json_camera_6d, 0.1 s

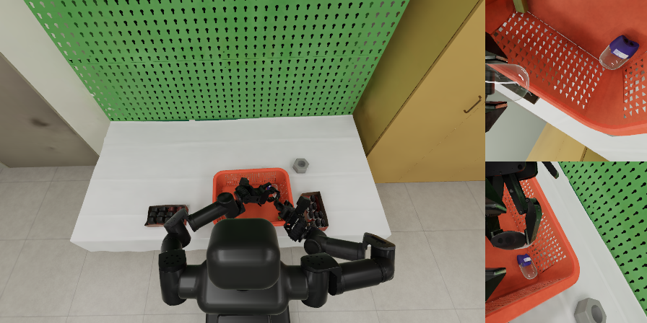R 198 205 1279, -23 -45 87, 88 30 38, 54. L 176 179 1330, 81 9 58, 35 -87 -35, 40. Camera 1403, -2 -53 -85
{"right": {"position": [0.198, 0.205, 1.279], "rotation": [0.426, -0.845, -0.323, 0.875, 0.295, 0.383], "gripper": 0.054}, "left": {"position": [0.176, 0.179, 1.330], "rotation": [-0.472, -0.482, 0.738, 0.346, -0.871, -0.348], "gripper": 0.040}}

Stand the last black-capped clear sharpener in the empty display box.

{"right": {"position": [0.197, 0.201, 1.283], "rotation": [0.425, -0.844, -0.326, 0.876, 0.292, 0.385], "gripper": 0.045}, "left": {"position": [0.176, 0.179, 1.329], "rotation": [-0.472, -0.481, 0.739, 0.343, -0.872, -0.348], "gripper": 0.000}}
